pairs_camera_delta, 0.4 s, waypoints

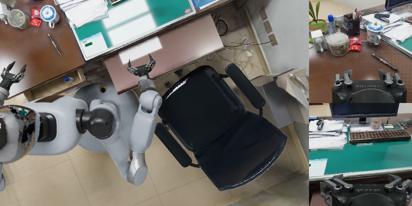R -82 -247 1412, -21 -81 54, 96 -27 -5, 102. L -732 -213 1462, 22 -81 54, 97 25 -3, 62. Camera 1597, -3 6 -100

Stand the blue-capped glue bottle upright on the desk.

L: position x=+105 y=+86 z=+72 rotation rx=-0.4 ry=-0.4 rz=+2.4 grip=-1
